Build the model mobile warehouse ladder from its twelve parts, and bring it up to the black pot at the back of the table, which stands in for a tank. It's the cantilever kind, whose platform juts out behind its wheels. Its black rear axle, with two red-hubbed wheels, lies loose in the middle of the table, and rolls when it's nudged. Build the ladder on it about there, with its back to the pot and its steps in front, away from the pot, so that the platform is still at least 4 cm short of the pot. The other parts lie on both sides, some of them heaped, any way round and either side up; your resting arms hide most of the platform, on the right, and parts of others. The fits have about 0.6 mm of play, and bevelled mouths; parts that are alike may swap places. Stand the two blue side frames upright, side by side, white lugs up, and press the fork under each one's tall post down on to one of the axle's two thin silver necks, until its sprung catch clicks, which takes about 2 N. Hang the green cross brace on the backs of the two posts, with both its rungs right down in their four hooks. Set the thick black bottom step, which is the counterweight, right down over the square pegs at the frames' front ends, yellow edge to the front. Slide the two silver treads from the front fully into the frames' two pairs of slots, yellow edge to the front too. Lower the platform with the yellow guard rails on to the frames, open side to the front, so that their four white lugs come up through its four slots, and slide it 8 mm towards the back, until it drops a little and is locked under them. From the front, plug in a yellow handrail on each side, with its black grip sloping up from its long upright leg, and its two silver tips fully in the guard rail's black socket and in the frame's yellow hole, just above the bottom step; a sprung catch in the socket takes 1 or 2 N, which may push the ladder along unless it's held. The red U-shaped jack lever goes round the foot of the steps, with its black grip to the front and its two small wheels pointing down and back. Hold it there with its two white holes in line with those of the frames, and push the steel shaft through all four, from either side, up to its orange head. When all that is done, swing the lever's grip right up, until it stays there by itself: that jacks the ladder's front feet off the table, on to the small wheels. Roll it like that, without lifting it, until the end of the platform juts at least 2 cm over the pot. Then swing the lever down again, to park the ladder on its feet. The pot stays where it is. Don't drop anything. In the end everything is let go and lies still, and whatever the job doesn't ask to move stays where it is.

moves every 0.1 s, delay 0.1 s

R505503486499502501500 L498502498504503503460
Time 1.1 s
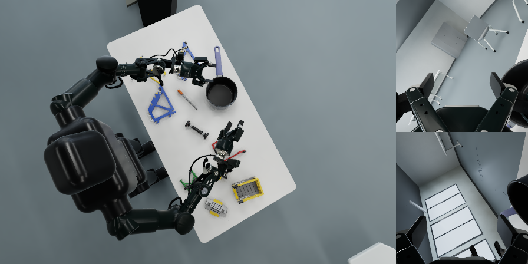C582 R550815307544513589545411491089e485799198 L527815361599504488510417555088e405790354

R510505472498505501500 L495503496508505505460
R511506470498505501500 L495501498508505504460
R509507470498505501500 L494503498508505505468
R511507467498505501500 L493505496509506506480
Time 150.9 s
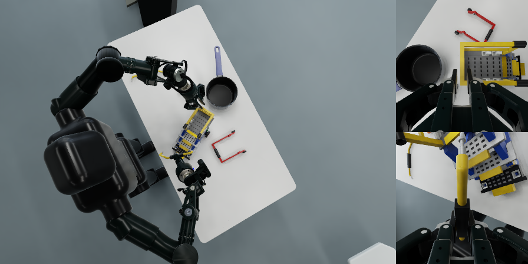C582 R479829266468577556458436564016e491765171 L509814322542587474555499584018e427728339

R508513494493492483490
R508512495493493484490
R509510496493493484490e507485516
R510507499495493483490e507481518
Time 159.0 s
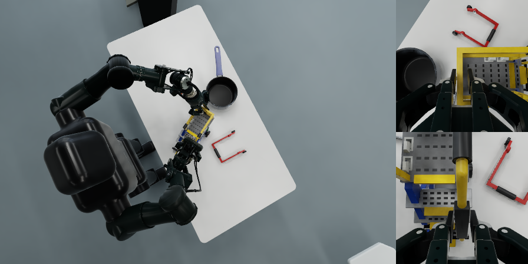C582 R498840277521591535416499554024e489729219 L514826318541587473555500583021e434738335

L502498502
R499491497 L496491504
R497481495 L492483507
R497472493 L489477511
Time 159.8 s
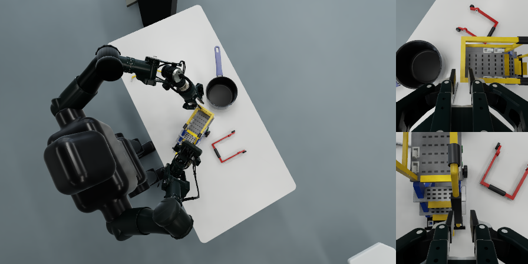C582 R498828271523590536417499556024e486721209 L507818325542588476551499586024e426728340

R513494479504507498500 L480509515501494501500
R518495475506509497500 L477513518501492501500
R520497470506511497500 L474515522501491502500
R512498481503507498500 L483509514500495501500
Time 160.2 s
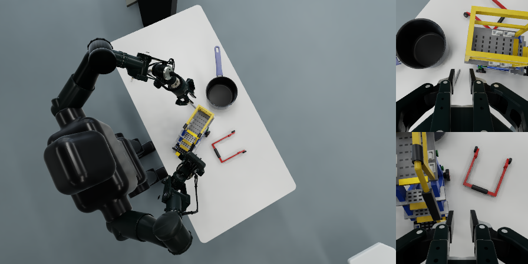C582 R505825262532586539424498565024e486720199 L497823332543589482542498591026e421726345

R512498481503507498500e497498487 L484510513500495501500
R518497476505509496500 L478514518501493501500e491497506
R520497471506511496500 L473517521501491502500e489498508
R512498480504507498500 L483510514501494501500
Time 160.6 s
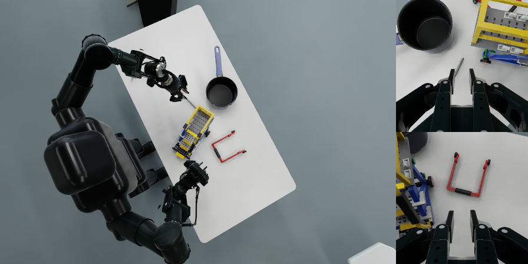C582 R512824253540582540432497574024e485720191 L489828339543589487533498594026e416725349

R512498480504507498500 L483510513500494501500
R517497476505509497500 L477514518500492502500
R519497471505511497500 L473518521501491502500
R513497481504507497500 L482512513500494501500
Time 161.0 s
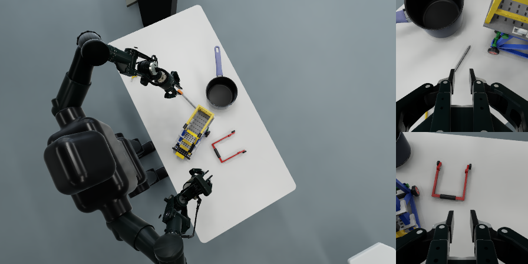C582 R518824243548578540441495581024e484722182 L481832346542590492523497597026e413726352

R513498481504507497500 L481512513500494502500
R517498475505509497500e493503483 L478514518501493501500
R520497470506511497500e492505480 L473517521501491502500
R514496481504507497500 L482511513500494502500
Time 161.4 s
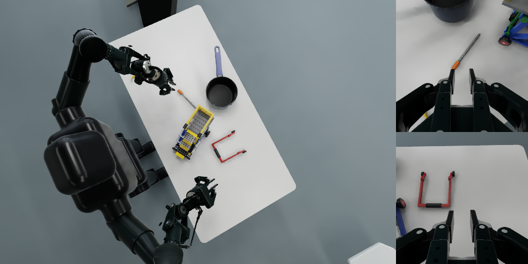C582 R524823234556573539451492587024e481724175 L473838352541591498514496599026e409727355

R514497482504507497500 L482511513500494501500e489507510
R518497476505509496500 L477515517500493501500e487509512
R521497470506511496500 L472518520500491502500
R513498481504507498500 L482512514501494502500
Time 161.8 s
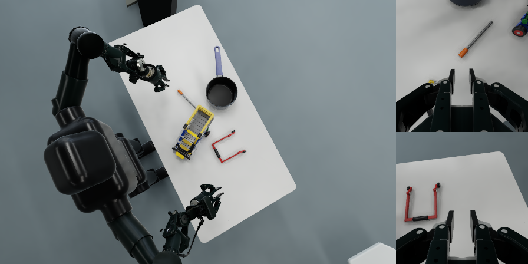C582 R531822225564567536461488591024e479727168 L465843359540592502504496600026e405730359

R514497481504507498500 L482511513501494501500
R518496476506509496500e488515476 L478514517501493501500
R522496471506511495500e486519474 L471518521500491502500
R514499479504508498500 L481512514500494501500
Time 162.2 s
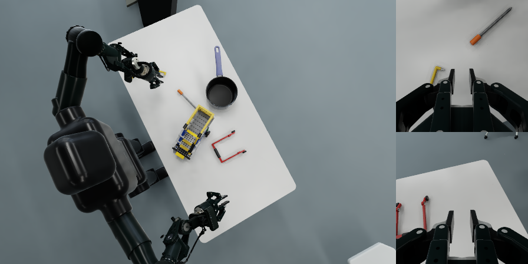C582 R537820217570563534469484594024e475730161 L458847365538592507496495600026e402732361

R513499479504507498500 L481512514501494502500
R517497475505509497500 L478514518501493502500
R521496470506511496500 L472517522501491502500
R514498481504507497500 L482511514501494501500
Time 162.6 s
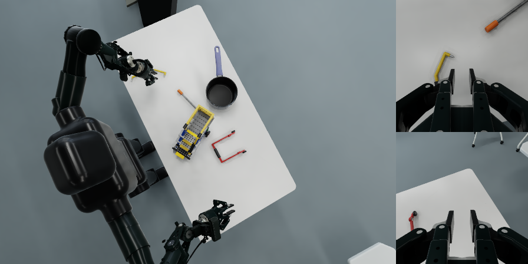C582 R545819206577557528482478596024e471736155 L448853372535593511485494599026e399735363

R513499479504508497500 L481512514501494501500
R518498474505509496500e495510493 L478514518501492501500e488512507
R521498468506511496500e496509494 L471517521501491503500e487513507
R511502478503507499500 L484510512500495501500
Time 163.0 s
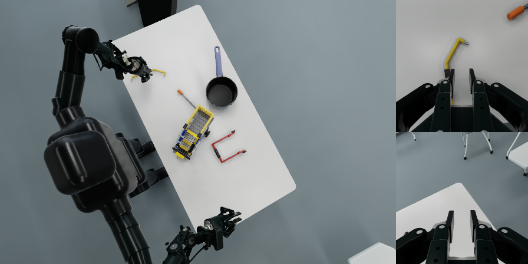C582 R552818197584550522492472596024e470739152 L439859379532593516475492596026e396738366

R511501481503506498500 L488508510500496501500
R515498479504508497500 L487509511500495501500
R514500476503508497500 L486509511501495501500
R512499483503505498500 L488508508501496501500
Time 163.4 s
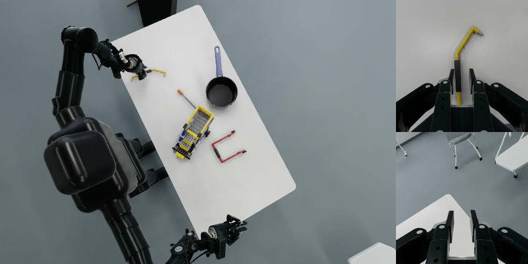C582 R557817188587546515502466594024e471739152 L434862384529594519469491594026e394741367

R506501490 L492505505
R505500492501502499500 L496502502
R506499492502503499500
R507499491501503499500
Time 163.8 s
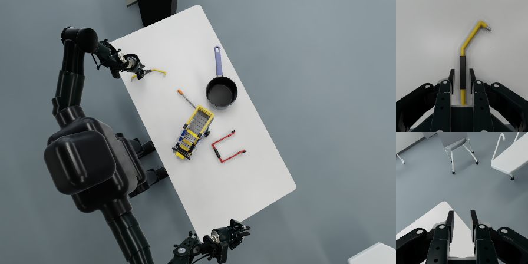C582 R560817184589544512505463593024e472740153 L431864385528594520466490594026e393742367

R506499493501502499500
R505500494501502499500e500505498
R504499495501502499500e499505498
R502503491501503500500
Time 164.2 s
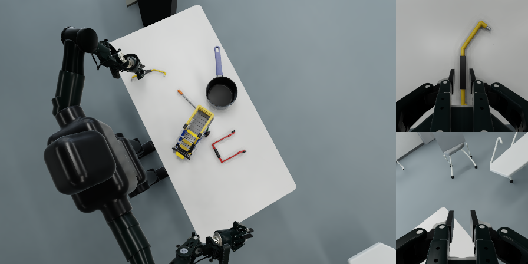C582 R563816181590542510508461592024e472740153 L431864385528594520466490593026e393742367

R503501492501503499500
R502500497
hold
hold
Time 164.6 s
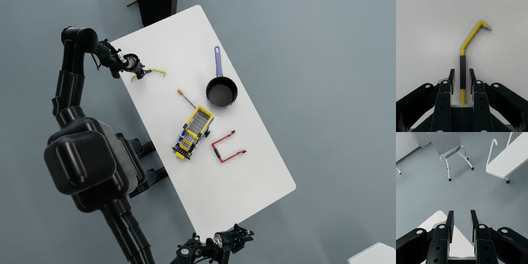C582 R564817178591541507511460591024e473741153 L431864385528594520466490593026e393742367

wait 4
L502510502
L503519503
L503516499
L502514498
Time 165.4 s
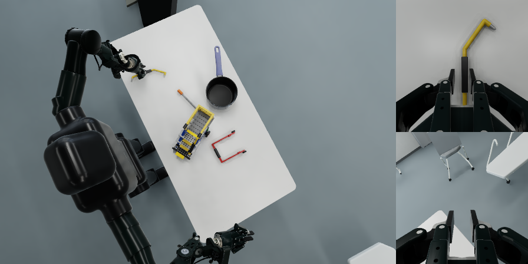C582 R564817178591541508511460591024e473741153 L431868387528594521466490593026e396746367

L504513500
L504513500
L503508499
L503506498
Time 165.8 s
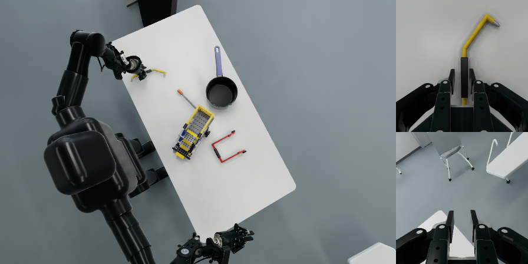C582 R564817178591541508511460591024e473741153 L432873387527594521466490593026e398750367

L504506499
L504507499
L504505499
L504505498e497507501
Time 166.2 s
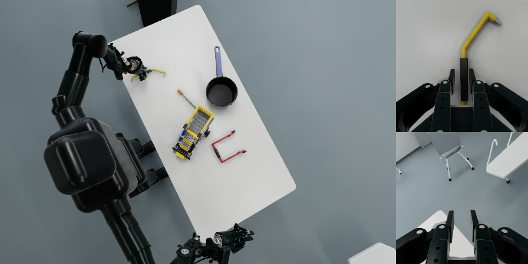C582 R564817178591541508511460591024e473741153 L432875387527594521466490593026e399753367

L504506499e497508501
L501505500
L501503500500500500475
L503501498500500499475
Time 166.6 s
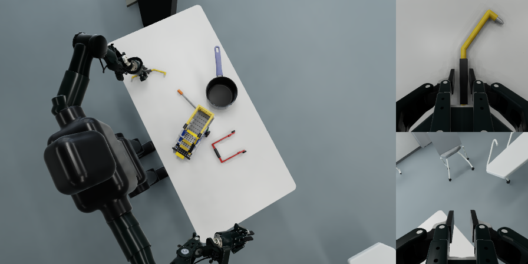C582 R564817178591541508511460591024e473741153 L432877387527594520466490593020e398755368

L503500499500500499486
L502500498500500500488
L502500498500500500489
L502500498499500500489
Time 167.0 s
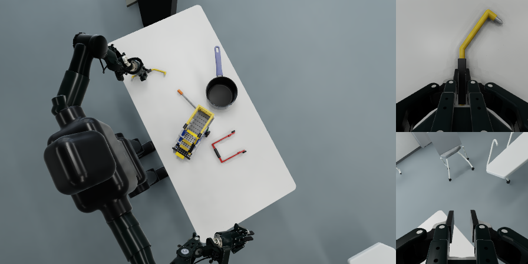C582 R564817178591541508511460591024e473741153 L432877387528594521466489593013e398755368

L502500498
L502500498
L502500498
L502500498
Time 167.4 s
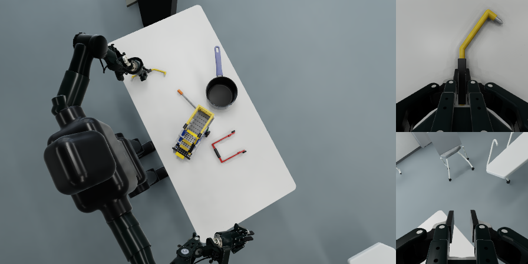C582 R564817178591541508511460591024e473741153 L432877387527594521466490593013e398755367

hold
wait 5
R495500514498496501500 L499491500
R490499528496492502500 L498483500
R490499530497493503500 L496482505
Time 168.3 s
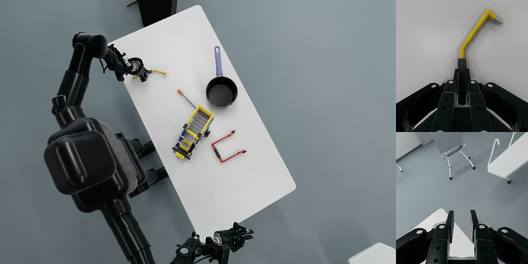C582 R563817182590542510507463592024e473740154 L433875385528594519466491594013e398753368

R490499530497493503500 L496481505
R488499534496491503500 L495480503502500500490
R486499537496490503500e500500500 L495478504503501500490
R491498524497494501500e499502498 L496486504
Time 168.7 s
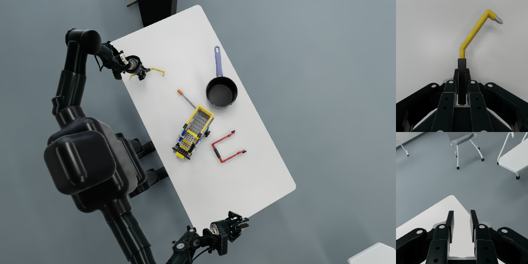C582 R558816195587547518498468595024e473739154 L432868385528594520467490594013e394747368

R490501521497495502500 L498492506504502501490
R487503527496493504500 L496494507505505502490
R486499537496490503500 L496494507506507502490
R492497524497493501500 L497496506504504501490
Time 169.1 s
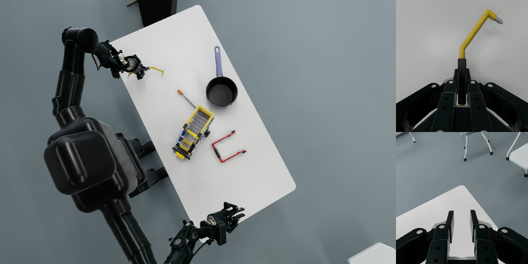C582 R554817205583551523490473596024e474739155 L431864386527593523472485595013e393744368

R491498524497493502500 L499497506505505501490
R488499530496492503500 L500498508508508501490
R486498538495490503500 L500498509509509502490
R491499525497493501500 L499499506505506502490
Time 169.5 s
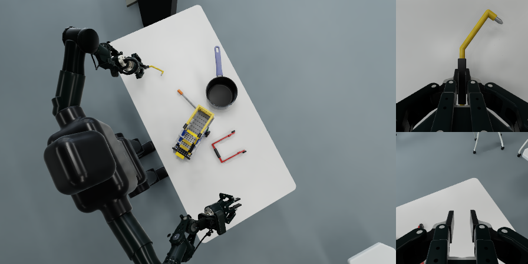C582 R550816216578555529480478595024e477737159 L431863388528592528482477596013e394743367

R491498525497493501500e507498508 L501498506505506501490e499502501
R488500530495492503500 L503497508507508501490e500502500
R485500536495490503500 L502498507508509501490
R490499523497494502500 L501499505506506501490
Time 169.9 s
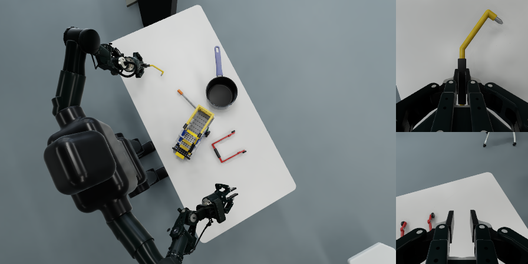C582 R545816228573559534471482594024e481735164 L433863390530590532493468595013e395744367

R490499523497494502500 L501499504505505501490
R488499530495492502500 L504497506507508501490
R486498537495489502500 L505496506508510501490
R491499524497493502500 L503497505506506500490
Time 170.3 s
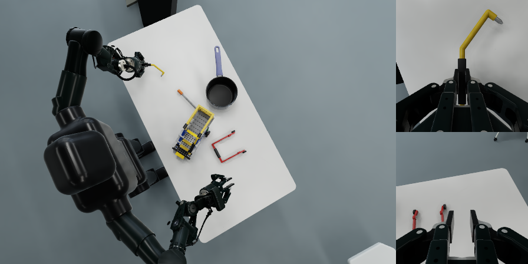C582 R542816237569563537464486592024e484733169 L434862391532588536502462592013e397744367

R492498523497494502500e505488522 L504497504506506500490
R489499529495492502500e506485528 L505496504507508501490
R487496537495489501500 L506496504508509501490
R492498524497493501500 L505496504505506500490
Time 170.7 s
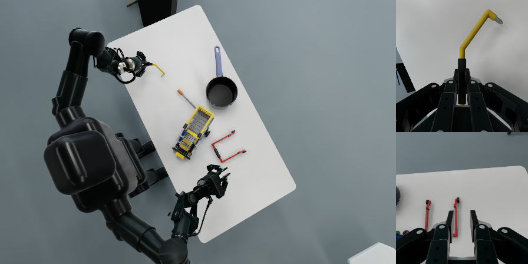C582 R536816250561568541453489587024e487728179 L437860392537584540514452587013e399744366

R492498523497493501500 L506496503505507500490
R489499529495492502500 L508494503507509500490
R487498536495490502500e501488533 L510494502508509500490
R492498523497494501500e499489525 L506496502505506500490
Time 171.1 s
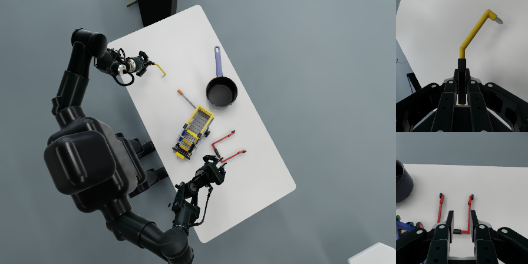C582 R532815261554572544444492582024e488726188 L440859393541580543524445580013e402745365

R492497522496494501500 L506496501505507499490
R489499529495492502500 L509493501507509499490
R487497537496490502500 L510493500508509500490
R492499523497493501500 L506496501506506500490
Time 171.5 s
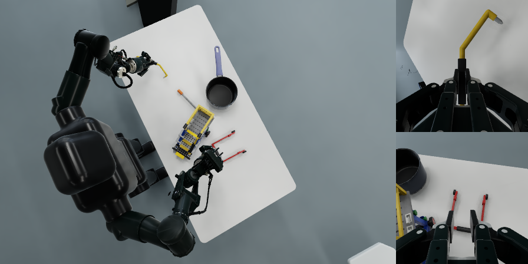C582 R528815272547576545436495576024e488723198 L444857393547576544532439572013e404745365

R492499522497493501500 L507495500505506499490
R489499528495492502500 L509494498507508499490
R487498535495491503500 L511493497508510499490
R492499523497494501500 L504495501504505499490e476506509
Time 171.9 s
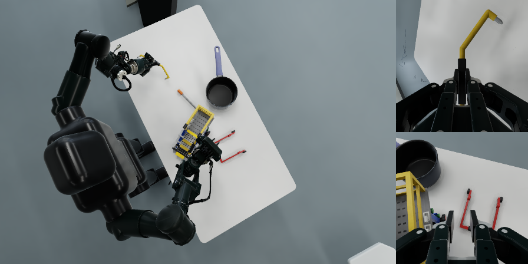C582 R524815283540580545428497569024e488723207 L449854391553572545540432561013e403747365

R492499523497494501500 L502495502505504499490
R488501528495492503500 L509492498507508499490
R487499535495490502500 L510492497507508498490
R487500534495491502500 L513490493509511498490e478512505
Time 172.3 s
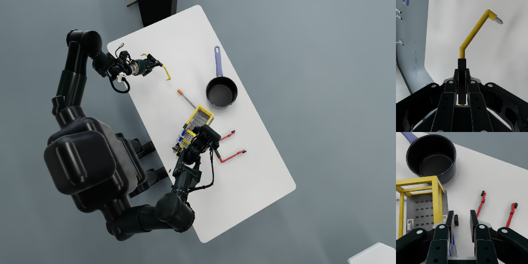C582 R519814294532584544421498561024e487724216 L453852389559567544546427551013e394750368

R487499534495491502500 L516488490510513497490
R492500520497494502500 L506494496506507498490
R498500507 L508493493506508498490
L515489487510513497490e490508501
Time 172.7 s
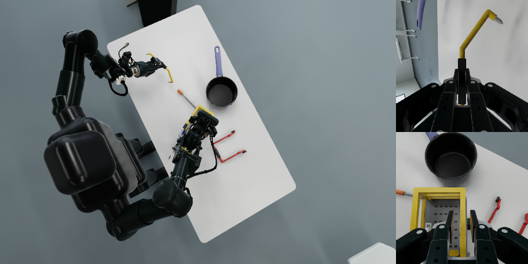C582 R515814304525587543415498553024e485726225 L458848385568561541550420534013e389754369

L517487482511515497490
L514488480510514497490
L516487477510515496490e494508501
L516488475510515496490
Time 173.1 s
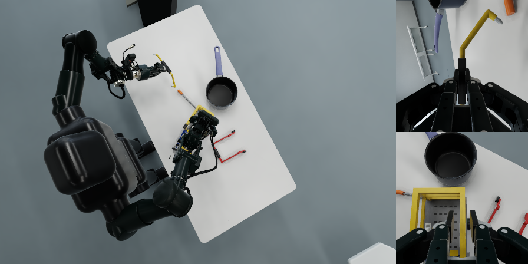C582 R515814305525587543415498553024e485726225 L465843378578552535551415513013e387756370

L513488475510514496490
L514487470510516495490
L507493482505509497490
L506494482505508497490
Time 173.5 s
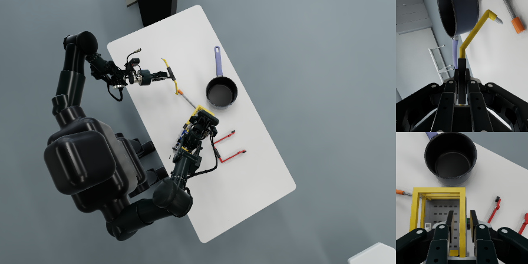C582 R515814304525587543415499553024e485726225 L472837366588542522545412488013e387759370

L509490474508513496490e495508500
Re504503497 L507493479505510497490e492508500
Re504503497 L503494483505508497490
L504491474508511495490
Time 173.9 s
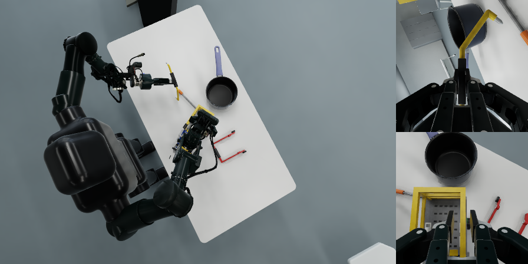C582 R515814304525587542415499553024e485727225 L476834357592536512538411474013e386761370

L504493477505509496490
L504494476505510497490e495507500
L504491470507513495490e494508500
L501494480505509496490
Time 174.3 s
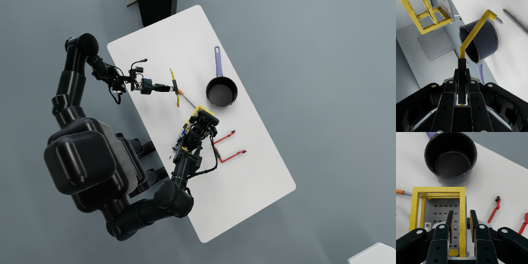C582 R515814304525587542415499553024e486727224 L478830345595530500527412460013e387763369

L500496477505509497490
L500493469507512495490
L501494473505510496490e496508499
L499495473505510496490e493509499
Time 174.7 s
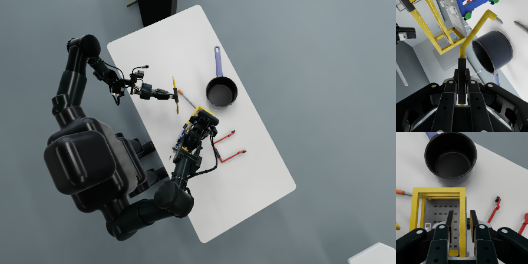C582 R515814304525587543415499553024e486727224 L478828334596524488515415450013e388765369

L496495471506511495490
L497496474504510496490
L497497472504510496490
L495496467506512495490e498509499
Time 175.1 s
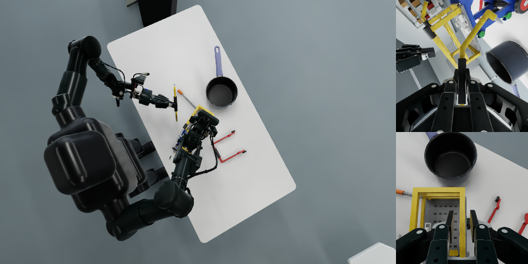C582 R515814304525587543415499553024e486727224 L478825323595520476502418443013e388767369

L495497470505511496490e494510499
L494499473504510497490
L493500468505512496490
L493499470505511496490
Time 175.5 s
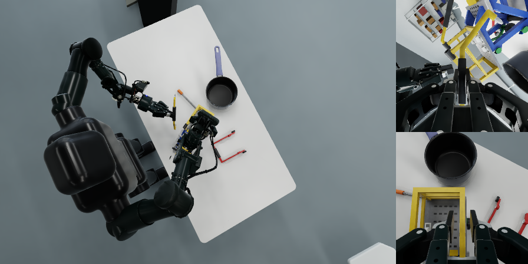C582 R515814304525587543415499553024e486727224 L476824310591516462487423438013e388770368

L493501470505510496490e498512497
L492503466505512496490e497515496
L492505470504510497490
L493508469505510497490
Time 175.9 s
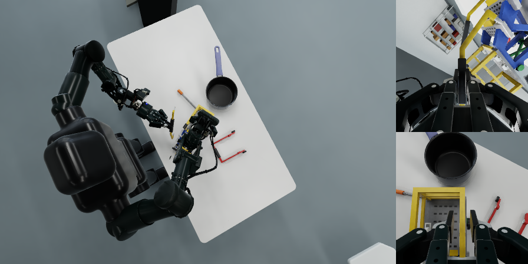C582 R515814304525587543415499553024e486727224 L473824297585514449472429435013e390774367

Re503503497 L492511466506511498490
Re503503497 L493511465506512498490e504516493
L496516468506511499490e501519492
L500521475506507501490
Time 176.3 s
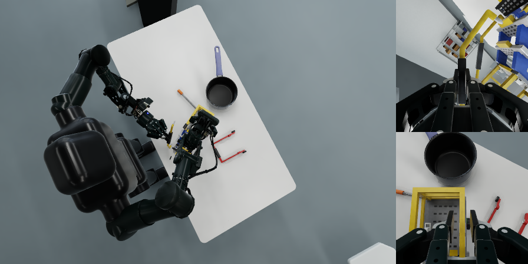C582 R515814304525587542415499553024e486728224 L471828283576516437460436435013e395778364

L500520476506507502490
L499511484503505501490
L503511494503503500490e497510496
L506514499504503501490e496510496
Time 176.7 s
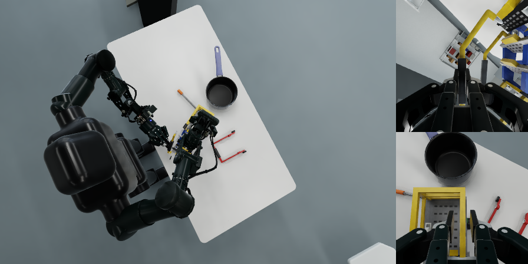C582 R515814304525587543415498553024e487728224 L471834275571521432456439434013e398783361

L507514501503502501490
L505509503
L504506506
L504504507
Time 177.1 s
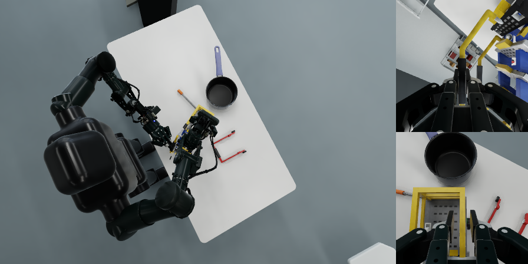C582 R515814304525587543415499553024e487728224 L474839276569524431454441433013e398786360

L503504506
L503504506
L503504507
L502503505e495503500
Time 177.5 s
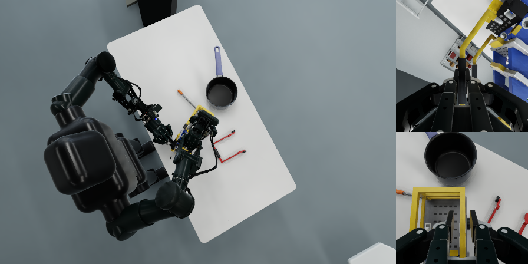C582 R515814304525587543415499553024e487728224 L475840278569524431454441433013e398786360

L501502503e495503500
L499502502
L499502502
L499501501
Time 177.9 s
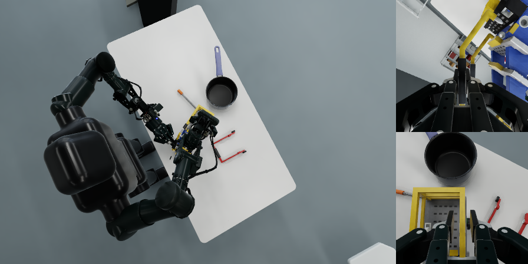C582 R515814304525587543415499553024e487728224 L476840279569524431454441433013e397786360

L499501501
L499501501
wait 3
R503508503 L500500500501501500490
R505515507 L501500500501502500490
R502513505
R501511505501500500500
R503511506
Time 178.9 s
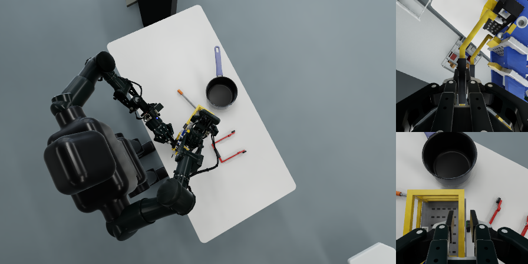C582 R517817306525587542415499553024e487731226 L476841279568525431453442434013e397786360

R501511504
R501509504
R501507504
R501507503
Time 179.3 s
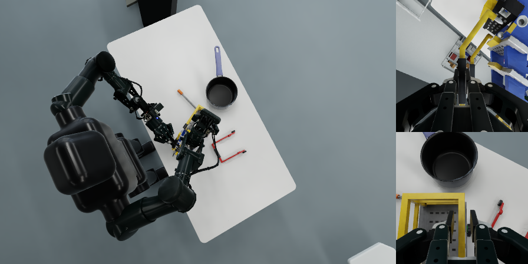C582 R518821308526586543415498553024e488734228 L476840279568525431453442434013e398786360

R501507503e504511501
R502507504e505512501
R501508503
R501505502
